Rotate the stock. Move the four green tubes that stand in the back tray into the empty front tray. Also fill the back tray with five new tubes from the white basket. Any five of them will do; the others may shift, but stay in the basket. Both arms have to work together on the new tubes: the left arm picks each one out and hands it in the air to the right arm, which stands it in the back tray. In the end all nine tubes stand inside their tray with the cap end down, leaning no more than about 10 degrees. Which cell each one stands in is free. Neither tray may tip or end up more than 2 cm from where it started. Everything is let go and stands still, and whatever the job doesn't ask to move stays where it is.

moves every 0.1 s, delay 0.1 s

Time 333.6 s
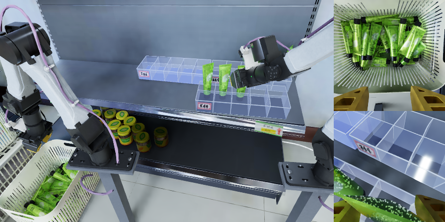C540 R564626433482559578597499523050 L370666400476597508529500596038

R504468486505500503500 L493524518501508496500
R505473480 L493525520502509496500
R507487474 L494526520502509496500
R507497471495500498500 L496527520502509496500
R511512474490502496500 L497528520502510497500
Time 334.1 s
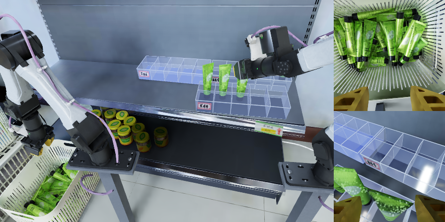C540 R565613429480551584597501523050 L368674403483598508535499594038

R515520478487504494500 L498529521502510497500
R524521485486510495500 L499530521503510497500
R531517490488515496500 L499531522503510497500
R537513496489519496500 L500531521503510497500
R542510501491522497500 L501532521503510497500
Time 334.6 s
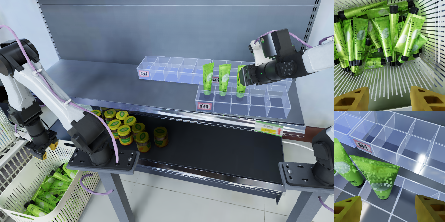C540 R570619424488560579599500515050 L368684407489599508542497591038

R542507504492522497500 L503532520503510497500
R539504507493522497500 L504533519503510496500
R537500509494521497500 L506534518503510496500
R536498510495521497500 L507535517504510496500
R537495513496521497500 L509535516504510496500
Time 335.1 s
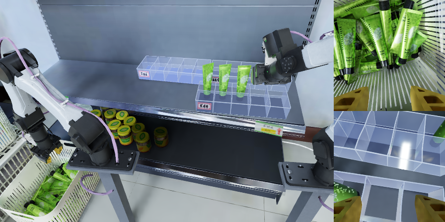C540 R584622427510566575599497489050 L369695410495599510548494587038

R536493515497521498500 L510536515503510496500
R537488520500521498500 L511536515503510496500
R537484524501521499500 L512536515503510496500
R528487517501516499500 L511527513503508497500
R527487520501514499500 L511526512503507497500
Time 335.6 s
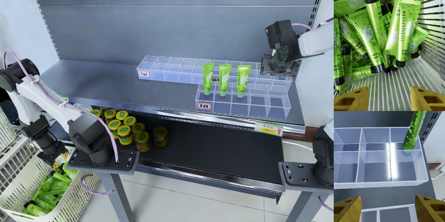C540 R596619436528564571594497465050 L371706412501599511555490583038

R526488520501512499500 L511526511504507497500
R526487523502512499500 L510527511504507497500
R525490521502510498500 L513527509503507496500
R521493518501508498500 L514524508503507497500
R519494517501506499500 L513521509503506497500
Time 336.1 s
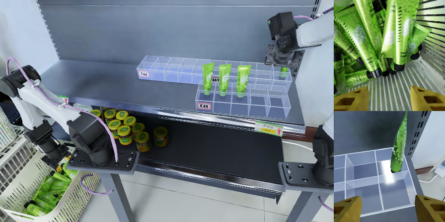C540 R603616444538562569588498453050 L372713413504599512558488581038

R517492517502505499500 L512519509502506497500
R514490515503504499500 L511517509502505498500
R511492514503503499500 L511516508502505498500
R510494513502503499500 L513516506502505497500
R511495513502503499500 L513517505502505497500
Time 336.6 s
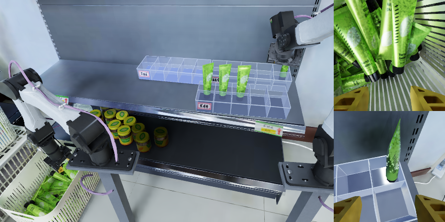C540 R607617448541561568586498450050 L373716414506599513560487579038

R511495513502502499500 L513518506502505497500
R511494512 L512517506502504497500
R509493510 L511515506502504498500
R506492509 L511512506502504498500
R505491508 L511511506502504498500
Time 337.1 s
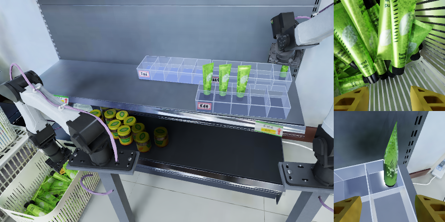C540 R609619450542561567585499448050 L374718414507599513561486578038

R504492507 L511511506502503498500
R504492507 L511511506502503498500
R505493506 L510509505502503498500
R504494505 L505505503
R503498501 L500501502
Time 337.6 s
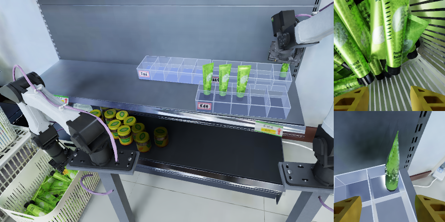C540 R610616452543559568585500447050 L378721415510599514563483576038

L497500502
R500503498
R500503498
R500503499 L501500498
R500502499 L501500498
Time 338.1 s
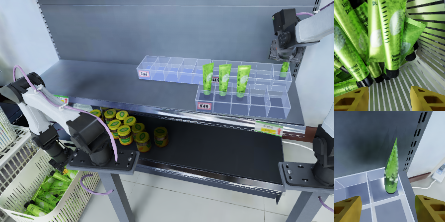C540 R610616452543559568585499448050 L377721416509598515563483576038

R500502499 L501500498
L501500498
L501500498
L501500498
L501500498
L502500499
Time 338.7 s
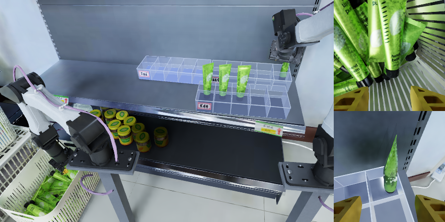C540 R611616452543560568585498448050 L377721416509598515563483576038

R505506507 L507514500
R510512514 L511528501498501499500
R513516518 L513537502
R509511518 L511531504
R505504519504499501500 L503523507
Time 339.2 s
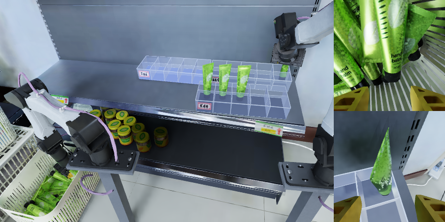C540 R615623454544563563584495446050 L382731415513598512564482575038

R503499521506498501500 L495518509501498503500
R503499521506498501500 L491517510501497503500
R503501517506498501500 L495515507501497502500
R502500515505499501500 L498512505
R500498514505498501500 L499510504
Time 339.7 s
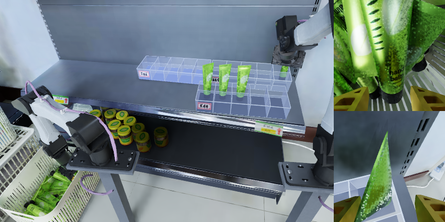C540 R617626458544563564584496446050 L382737416511598513565483574038

R500497514506498500500 L498509505
R501498513505499500500 L498509506
R501499513505499500500 L498509506
R501498512505499501500 L498508505
R500496510505499501500 L498505505
